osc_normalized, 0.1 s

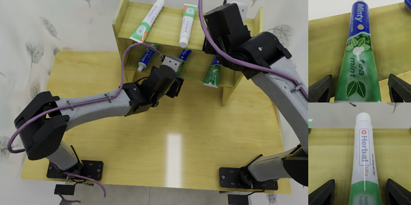R 350 -165 373, 79 -12 -60, -14 -99 2, 58. L 327 -27 193, 76 -38 -53, -44 -90 0, 63. Camera -102 2 893, 41 4 -91, 5 -100 -2

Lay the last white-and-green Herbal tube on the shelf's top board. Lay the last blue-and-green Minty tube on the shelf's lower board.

[-0.078, 0.014, 0.009, 0.000, 0.000, 0.000, -0.31, -0.044, 0.020, -0.001, 0.000, 0.000, 0.000, -0.35]
